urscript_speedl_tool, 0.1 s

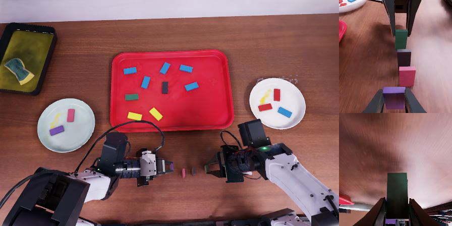R 122 854 158, -64 77 -1, 9 7 -99, 19. L -2 846 159, 92 39 9, 8 6 -100, 20. Camera 902, 0 93 36, 100 0 0

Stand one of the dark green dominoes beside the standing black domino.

speedl(in_tool([0.008, 0.002, 0.018, -0.01, -0.03, 0.09]), a=5) # right
rq_move(221) # right
speedl(in_tool([-0.012, -0.003, 0.014, 0.01, -0.03, -0.07]), a=5) # left
rq_move(219) # left
